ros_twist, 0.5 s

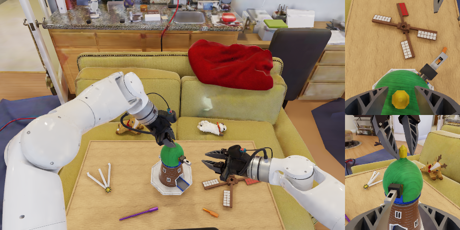R 462 -147 295, 50 80 -34, 85 -53 0, 34. L 540 -23 309, -2 -53 -85, -100 4 0, 29. Camera -36 18 979, 73 -5 -68, -5 -100 2

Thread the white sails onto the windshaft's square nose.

right_twist: {linear: {x: 0.000, y: 0.000, z: 0.000}, angular: {x: 0.00, y: 0.00, z: 0.00}}
right_gripper: {position: 0.034}
left_twist: {linear: {x: -0.001, y: 0.027, z: 0.059}, angular: {x: 0.00, y: 0.00, z: 0.00}}
left_gripper: {position: 0.029}
